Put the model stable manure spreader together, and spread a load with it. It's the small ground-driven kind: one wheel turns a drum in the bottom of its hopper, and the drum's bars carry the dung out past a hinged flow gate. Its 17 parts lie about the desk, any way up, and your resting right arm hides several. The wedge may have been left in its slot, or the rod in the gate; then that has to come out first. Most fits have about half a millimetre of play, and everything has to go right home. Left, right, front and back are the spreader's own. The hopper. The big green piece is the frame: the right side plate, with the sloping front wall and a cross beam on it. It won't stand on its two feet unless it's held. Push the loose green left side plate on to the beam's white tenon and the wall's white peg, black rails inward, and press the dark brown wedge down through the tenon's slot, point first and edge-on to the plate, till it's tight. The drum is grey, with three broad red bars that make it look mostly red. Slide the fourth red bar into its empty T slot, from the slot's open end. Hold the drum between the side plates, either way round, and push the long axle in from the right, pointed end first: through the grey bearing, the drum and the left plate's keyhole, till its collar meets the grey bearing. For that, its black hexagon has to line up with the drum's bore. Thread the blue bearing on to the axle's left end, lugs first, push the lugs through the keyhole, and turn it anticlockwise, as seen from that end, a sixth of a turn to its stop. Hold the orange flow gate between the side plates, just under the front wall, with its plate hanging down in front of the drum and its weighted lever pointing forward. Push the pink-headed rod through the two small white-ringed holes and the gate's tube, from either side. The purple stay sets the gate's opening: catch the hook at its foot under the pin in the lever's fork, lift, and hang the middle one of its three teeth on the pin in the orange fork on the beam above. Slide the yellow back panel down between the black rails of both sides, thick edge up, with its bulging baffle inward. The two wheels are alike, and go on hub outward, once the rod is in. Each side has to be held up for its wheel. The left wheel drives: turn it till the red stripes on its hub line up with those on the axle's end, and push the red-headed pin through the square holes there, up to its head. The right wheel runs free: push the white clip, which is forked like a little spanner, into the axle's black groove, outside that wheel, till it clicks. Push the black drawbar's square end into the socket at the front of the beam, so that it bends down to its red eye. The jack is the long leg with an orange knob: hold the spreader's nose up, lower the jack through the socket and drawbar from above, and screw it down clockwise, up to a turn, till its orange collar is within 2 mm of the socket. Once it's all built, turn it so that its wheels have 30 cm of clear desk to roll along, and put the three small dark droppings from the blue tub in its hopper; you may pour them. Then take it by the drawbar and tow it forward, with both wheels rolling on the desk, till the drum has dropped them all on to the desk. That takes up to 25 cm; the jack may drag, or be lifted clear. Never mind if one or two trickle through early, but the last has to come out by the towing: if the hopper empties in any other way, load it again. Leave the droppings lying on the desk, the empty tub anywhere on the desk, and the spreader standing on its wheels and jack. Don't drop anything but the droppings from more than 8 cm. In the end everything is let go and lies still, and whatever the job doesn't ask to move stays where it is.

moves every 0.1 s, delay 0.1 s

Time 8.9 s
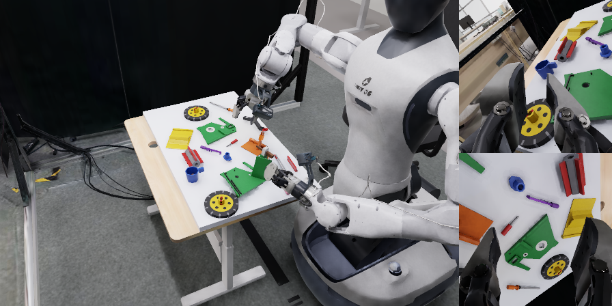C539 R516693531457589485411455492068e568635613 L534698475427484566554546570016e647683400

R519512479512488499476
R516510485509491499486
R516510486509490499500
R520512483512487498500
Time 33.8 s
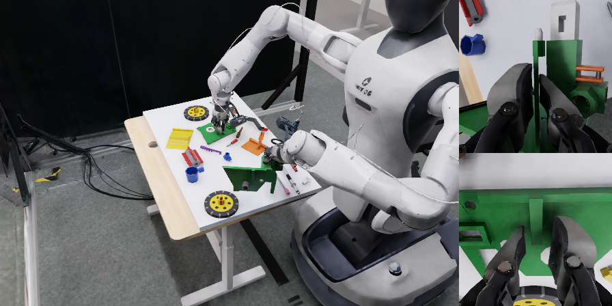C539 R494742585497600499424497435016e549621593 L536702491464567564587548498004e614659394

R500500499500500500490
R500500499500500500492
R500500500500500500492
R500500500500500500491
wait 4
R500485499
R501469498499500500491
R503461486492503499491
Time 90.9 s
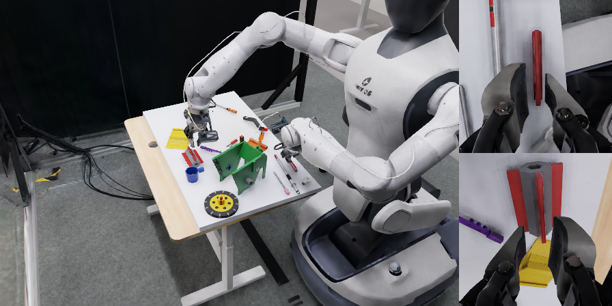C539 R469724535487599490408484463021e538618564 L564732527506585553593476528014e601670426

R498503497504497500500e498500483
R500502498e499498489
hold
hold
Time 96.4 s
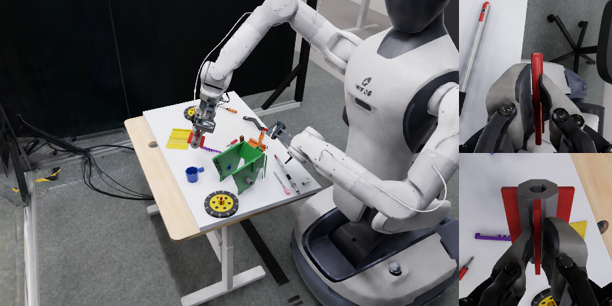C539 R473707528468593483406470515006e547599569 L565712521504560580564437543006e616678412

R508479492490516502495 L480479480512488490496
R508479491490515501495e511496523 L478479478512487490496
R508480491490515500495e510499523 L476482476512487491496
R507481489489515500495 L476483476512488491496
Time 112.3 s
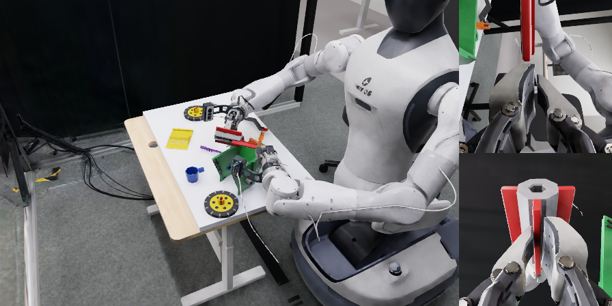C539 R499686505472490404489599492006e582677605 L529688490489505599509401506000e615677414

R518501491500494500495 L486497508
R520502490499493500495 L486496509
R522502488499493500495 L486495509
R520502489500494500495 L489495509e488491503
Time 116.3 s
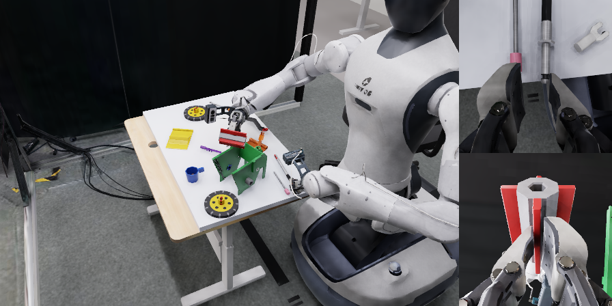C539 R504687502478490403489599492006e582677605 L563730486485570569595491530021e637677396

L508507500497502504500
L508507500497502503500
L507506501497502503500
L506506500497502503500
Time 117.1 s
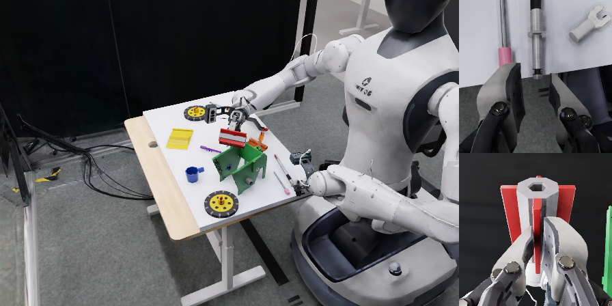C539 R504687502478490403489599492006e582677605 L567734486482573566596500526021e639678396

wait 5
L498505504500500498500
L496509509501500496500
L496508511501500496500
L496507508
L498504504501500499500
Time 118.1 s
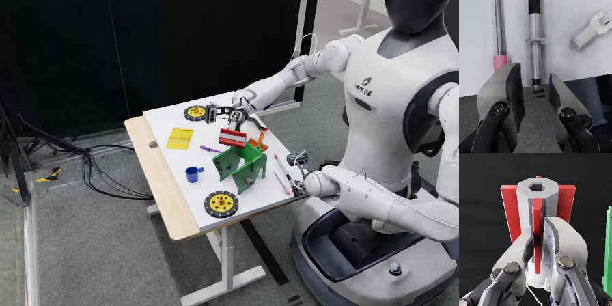C539 R504687502478490403489599492006e582677605 L566737489485574566596496526021e637679398

L498503503
L498504504
L499505506
L499505506
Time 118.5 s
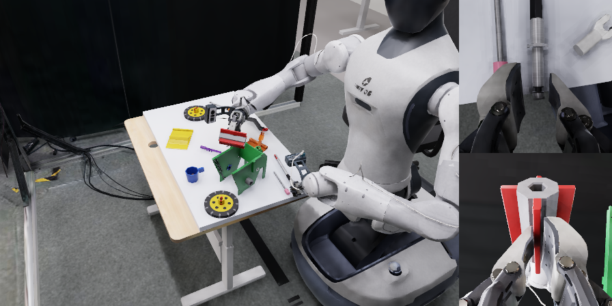C539 R504687502478490403489599492006e582677605 L565739490485573566596495526021e636680400

L499505506e494499502
L499503504500500499480e494498501
L499501501500500499480
L499499500500500500490
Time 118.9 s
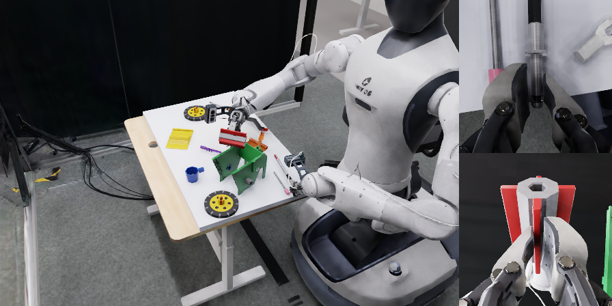C539 R504687502478490403489599492006e582677605 L565740492486573566596495526011e634680401

L499499500500500500491
L499499500500500500491
L499499500500500500491
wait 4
R501498500505502496495 L502485499
R501496500511504493495 L504470497500499501491
R504495500509502495495 L501473498
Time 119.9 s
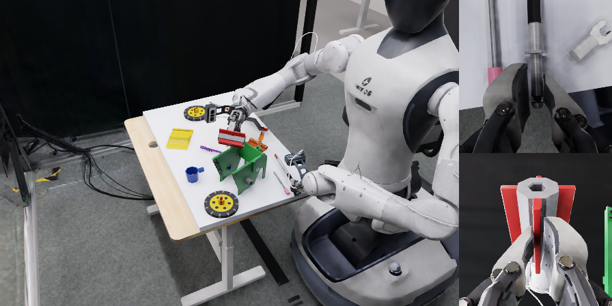C539 R503686502475495403493600497006e582674607 L566737492486574566596494527011e635679399

R505498499508501496495 L510484490499498503491
R503501500510503494495 L520489480498496504491
R503498500510503494495 L526489476498496505491
R504498499506501497495 L517492487500498503491
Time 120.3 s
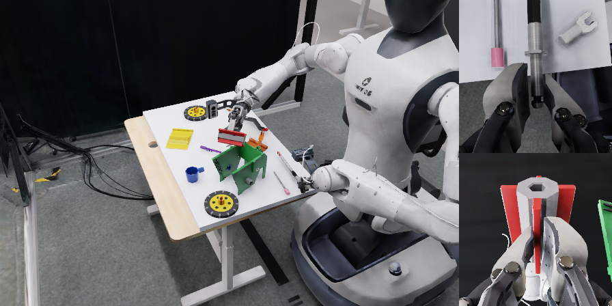C539 R504685503471510405501599510006e582666612 L571730486480574564595499531011e642676393

R503500499506501497495 L514494484499496503491
R502501500509503495495 L515494475498493506491
R503499500510503495495 L520494469497493506491
R504499499506501496495 L515495482499496504491
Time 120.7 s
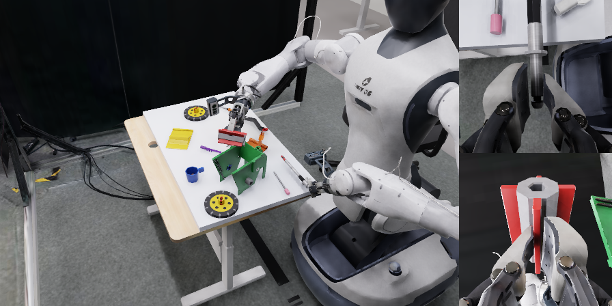C539 R504685503468522408508598520006e581659615 L577728477470574560592507538011e653671387

R503500499507501496495 L508497479498494505491
R502501500510503494495 L504498470497491508491
R503499500510503495495e496492501 L505499467496491508491
R503500499510503494495e494491500 L500500469496491507491
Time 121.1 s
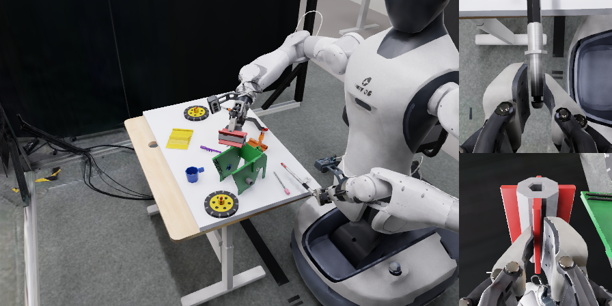C539 R505685503467535413517593531006e579654616 L579727466457573553587517547011e664664382

R503500499511503493495 L493502468496490508491
R502498499510502495495 L491503471497491508491e516492500
R502500500510502495495 L485506477497492506491e508503503
R502502500511503494495 L476508479497492506491
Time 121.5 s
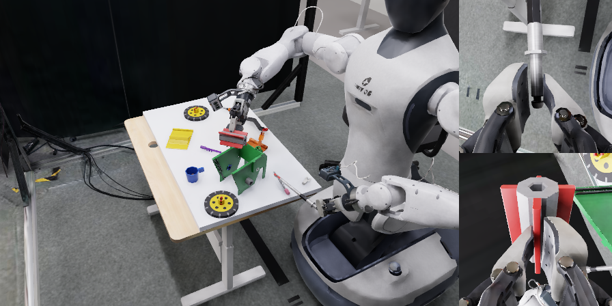C539 R505686503467551421528586543006e575650615 L575727454442569543577529556011e671659380

R502499499509503495495 L474507482497493507491
R503497497509503495495 L472507490498495505491
R502499498511504494495 L472506498499496503491
R502497496507503495495 L477503500499497503491
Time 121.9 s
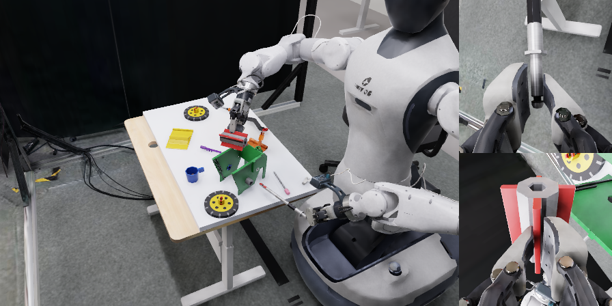C539 R506687504468568434540572556006e570655611 L563731448433566535569537562011e669664383

R502497496509503494495e478476493 L489501499
R501502500514504492495e471450494 L497501499
R499504505518506491495e468439490
R498505509521508490495e467435484
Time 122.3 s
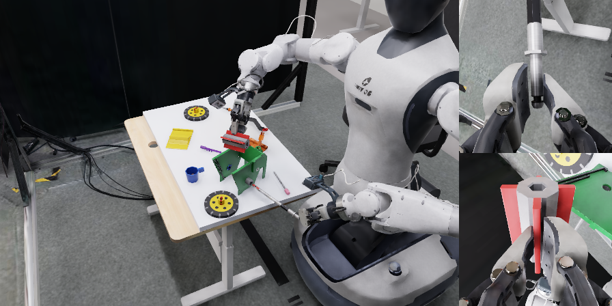C539 R508687500473576441547564561006e562650606 L561731448432565533568538563011e666667384

R497506512524509488495e467425477
R496507515527511487495e466422469
R494508520530512487495e468419462
R491507524531512488495e473419457
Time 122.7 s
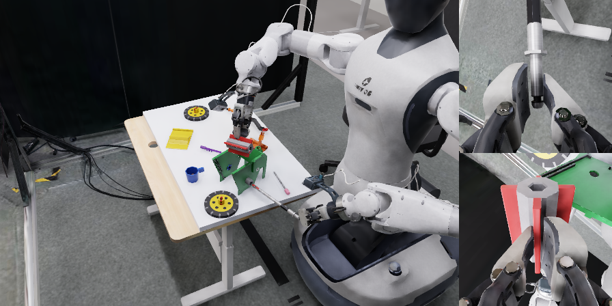C539 R511689498482587453556548567006e554637600 L560731448432565533568538563011e666667384

R488506524530512490495e479426453
R487505519525510493495e486438451
R491506510515505496495
R496508506508503498495
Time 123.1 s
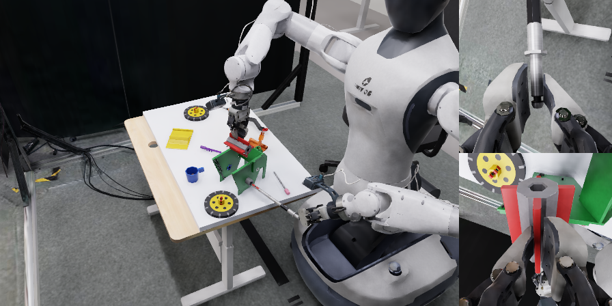C539 R509692503493599486570515570006e546614584 L560731448432565533568538563011e666667384

R499509504505502498495
R500508502504501497495
R501509502505501497495e499486482
R501508502505502497495e500485482
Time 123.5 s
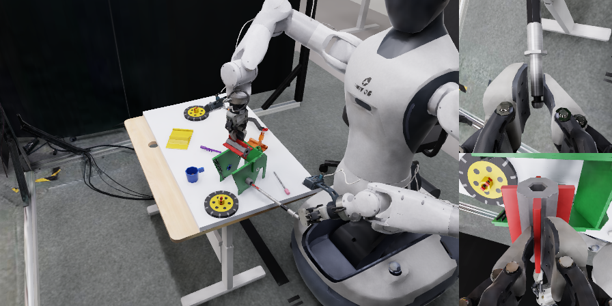C539 R509695504496600494572507569006e544610577 L560731448432565533568538563011e666667384

R499504503503501499495
R498502503
hold
hold
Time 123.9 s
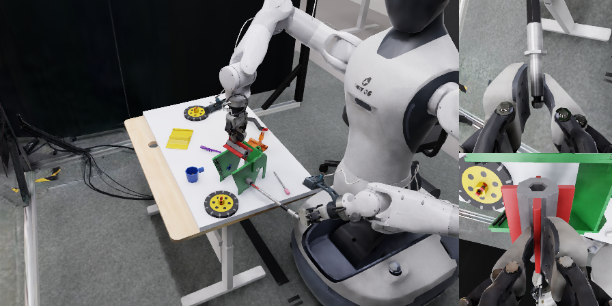C539 R509696504497600497573504568006e544607573 L560731448432565533568538563011e666667384

hold
R501500502
R502499502500501499495
hold
Re502493496
Re502494496
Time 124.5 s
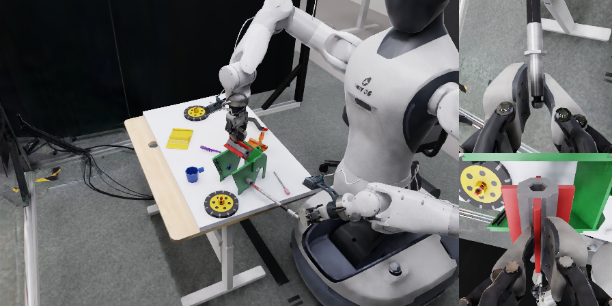C539 R509696504498600497573504568006e544606574 L560731448432565533568538563011e666667384

hold
hold
hold
R500509500
R500517500
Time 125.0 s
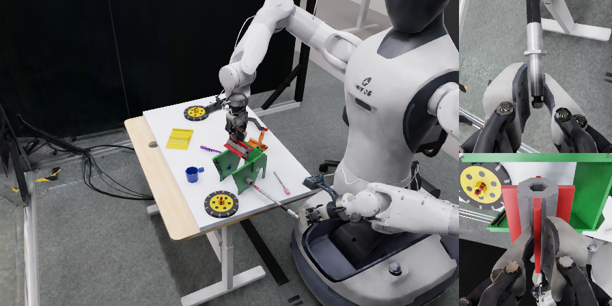C539 R509697504498600497574504568006e545605573 L560731448432565533568538563011e666667384

R502522499
R502521499e497501490
R502526499e496501488
R501531502
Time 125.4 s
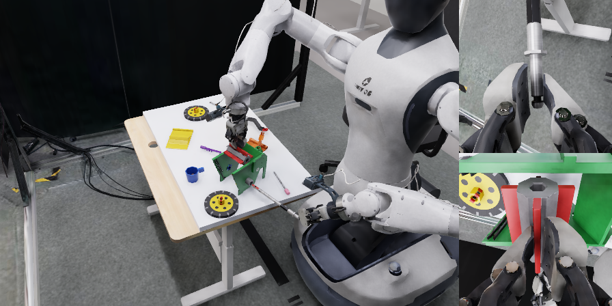C539 R509705504498600496573504568006e543608571 L560731448432565533568538563011e666667384

R503533501
R504531500
R503520500
R502515500e498501490
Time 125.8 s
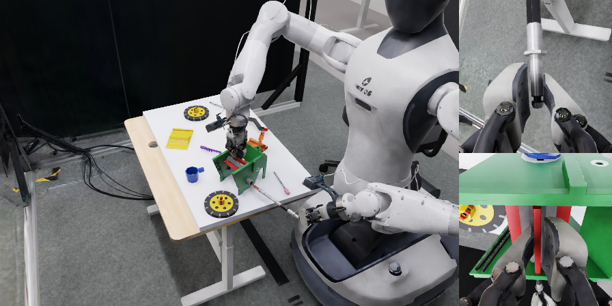C539 R509716504497600497573504568006e541612568 L560731448432565533568538563011e666667384

R500515500e498500488
R500516502
R500515502
R501512500
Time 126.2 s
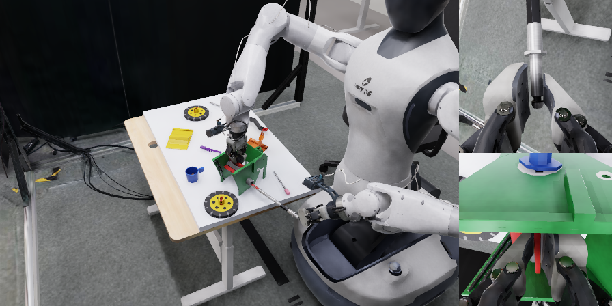C539 R509722504498600497573504568006e540612565 L560731448432565533568538563011e666667384

R501507500
R501506500e500497492
R501507500e500497491
R499507502
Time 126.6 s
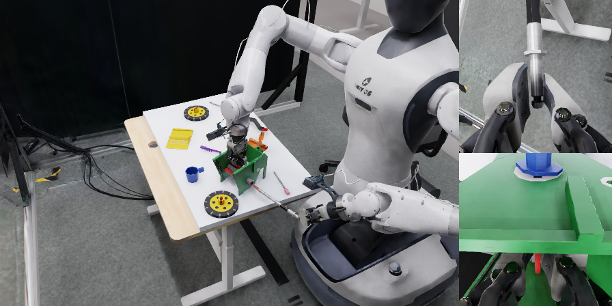C539 R510725503498600497573504568006e539613563 L560731448432565533568538563011e666667384

R499507501
R501508500
R501506501
R501503501
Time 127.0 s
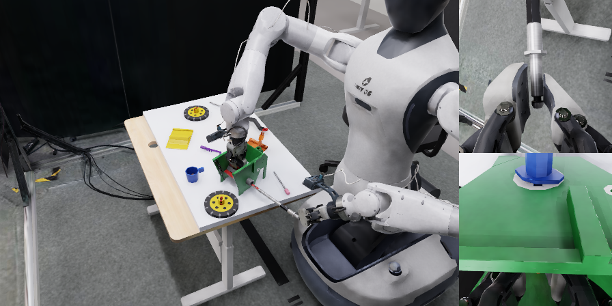C539 R510727504498600497573504568006e539614562 L560731448432565533568538563011e666667384

Re500497495
Re500497495
hold
hold
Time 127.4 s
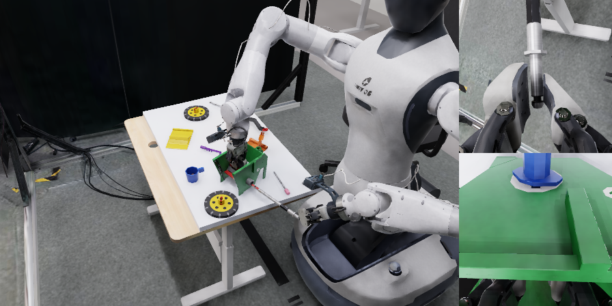C539 R510728504498600497573504568006e539613561 L560731448432565533568538563011e666667384

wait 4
L503499500500501499491
L505499499500502498491
L503499499
hold
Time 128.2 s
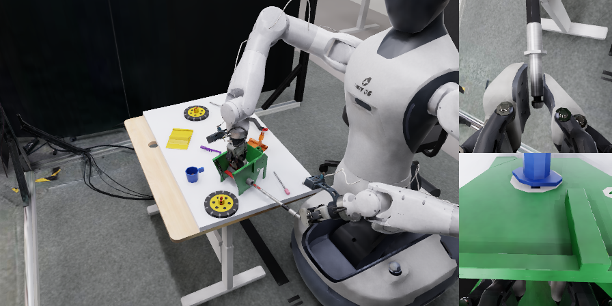C539 R510728504498600497573504568006e539613561 L562731448433566535569537562011e666666384

hold
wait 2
L497499503
L493499507
L489499512
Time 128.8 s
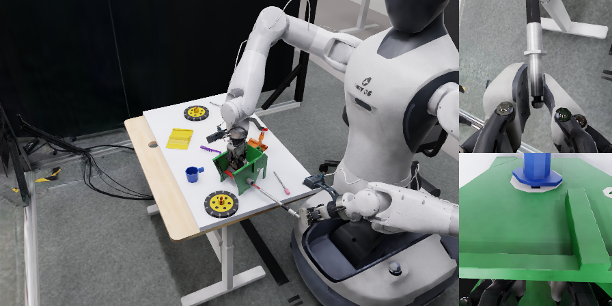C539 R510728504498600497573504568006e539613561 L560731449433566535569537562011e665668384

L488500513
L488500513
L488500513
L486501515
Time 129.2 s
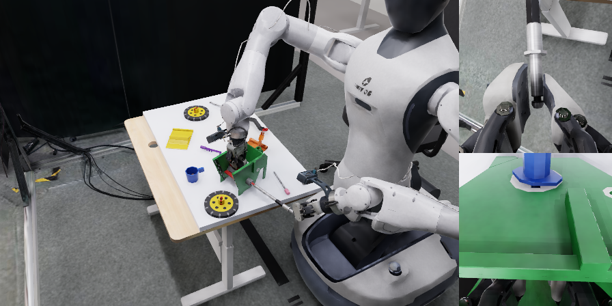C539 R510728504498600497573504568006e539613561 L556730454434566535569537562011e661671387

L485501516
L482500519
L480500520
L479500522
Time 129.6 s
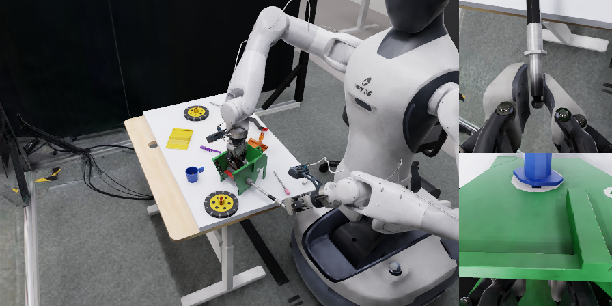C539 R510728504498600497574504568006e539613561 L550731461434566535569537562011e654677392

L480501521
L481501520
L481501520
L482501518
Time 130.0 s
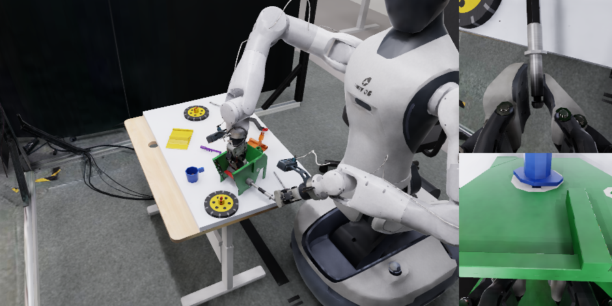C539 R510728504498600497574504568006e539613561 L541731470434566535569537562011e645682399

L485501516
L491501509
L492500508
L492500508
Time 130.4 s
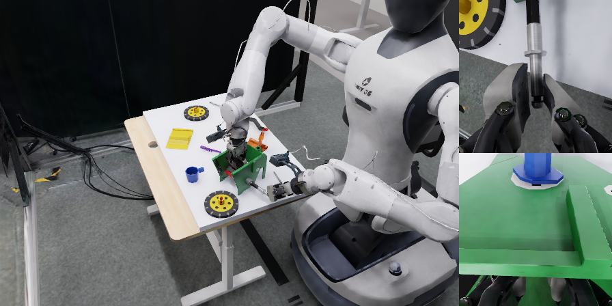C539 R510728504498600497574504568006e539613561 L537731475434566535569537562011e640684403

L492500507
L494501506
L495501504
L496501504
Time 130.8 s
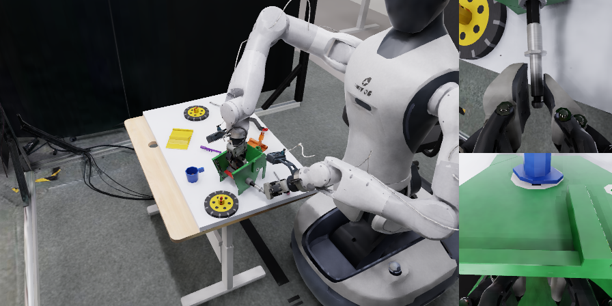C539 R510728504498600497573504568006e539613561 L534731478434566535569537562011e637684405

L495501505
L495501505
L496501503
L498501501
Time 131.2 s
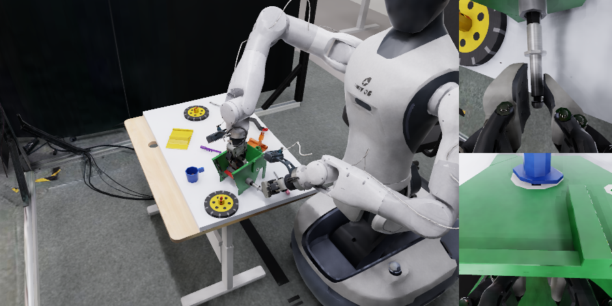C539 R510728504498600497573504568006e539613561 L532731480434566535569537562011e635685407

hold
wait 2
L498501501
L497501502
L496501504500500499491
